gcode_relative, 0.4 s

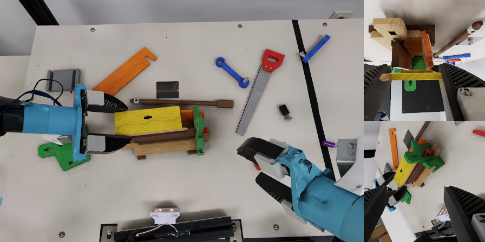R 174 -154 204, 54 48 -69, -50 -48 -72, 73. L 298 92 75, 8 -84 -53, 100 10 1, 60. Camera 105 -31 619, 34 -1 -94, -3 -100 0

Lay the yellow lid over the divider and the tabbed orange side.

T1 G91 G1 X0.0 Y0.0 Z0.0 A0.0 B0.0 C0.0 S73.0
T2 G91 G1 X0.6 Y-0.4 Z-0.2 A-0.1 B0.1 C-0.2 S18.4
